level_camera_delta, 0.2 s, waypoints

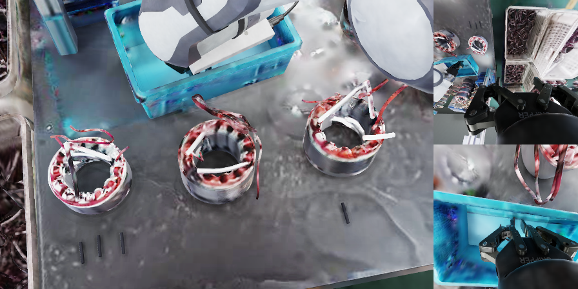R -57 821 557, -2 100 -2, -87 -3 -50, 24. L -426 462 250, -12 88 45, -97 -1 -24, 88. Camera 856, -3 89 45, 100 3 0

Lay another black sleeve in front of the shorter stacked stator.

R498515507501499498499
